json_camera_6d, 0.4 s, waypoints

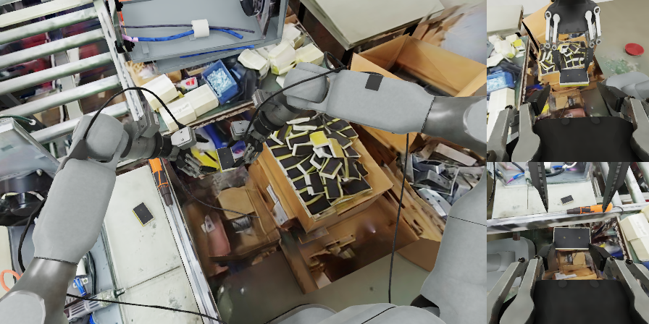R -33 -15 889, -55 50 67, -27 -87 42, 63. L -87 -17 859, 67 13 73, 28 86 -41, 85. Camera 1012, 0 -44 -90
{"right": {"position": [-0.033, -0.015, 0.889], "rotation": [-0.788, -0.049, -0.613, -0.273, -0.866, 0.420], "gripper": 0.063}, "left": {"position": [-0.087, -0.017, 0.859], "rotation": [0.682, -0.486, -0.547, 0.284, 0.865, -0.415], "gripper": 0.085}}

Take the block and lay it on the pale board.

{"right": {"position": [-0.033, -0.015, 0.888], "rotation": [-0.788, -0.049, -0.614, -0.273, -0.866, 0.419], "gripper": 0.053}, "left": {"position": [-0.065, -0.010, 0.882], "rotation": [0.683, -0.485, -0.546, 0.276, 0.864, -0.421], "gripper": 0.086}}
